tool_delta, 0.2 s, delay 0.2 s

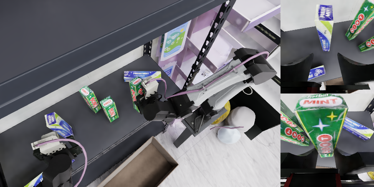R -2 682 333, -62 38 69, 77 9 64, 47. L -303 667 141, -39 32 86, 91 3 41, 77. Camera 795, 0 88 47, 100 0 0

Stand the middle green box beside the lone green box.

R493479510490531507456 L500500500500500500501
